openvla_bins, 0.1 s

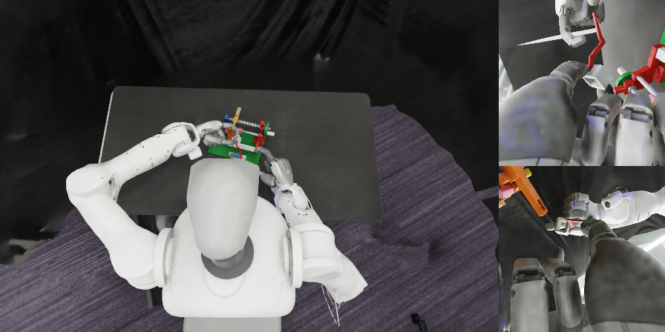R 19 -28 1139, -85 -41 33, -36 91 19, 44, tips -43 -72 199, -39 -125 198, -17 -77 100, 3 -78 93, 23 -84 83. L -50 -101 1138, 87 43 24, 12 -65 75, 25, tips -44 78 197, -43 114 198, -20 75 101, 1 77 96, 18 80 85. Camera 1240, 1 -30 -95

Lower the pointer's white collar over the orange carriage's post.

128 128 128 128 128 128 123 128 128 128 128 128 128 128 128 128 128 128 128 128 128 128 126 125 130 139 121 135 0 128 128 128 128 128 128 128 128 128 128 128 128 128 128 128
